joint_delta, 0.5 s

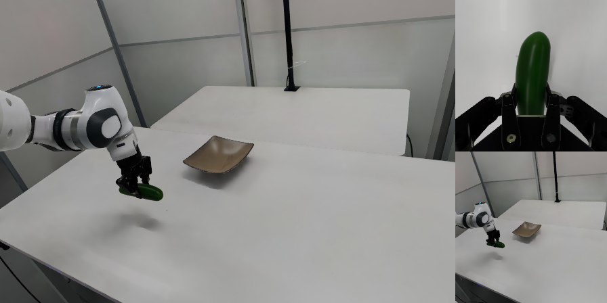R joints 10 0 12 -124 -1 124 100, 498 198 113, -1 0 -100, -98 -20 1, 43. Camera 119 -535 677, 63 57 -53, 57 -80 -18

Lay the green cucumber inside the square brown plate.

R495524492531492508472460
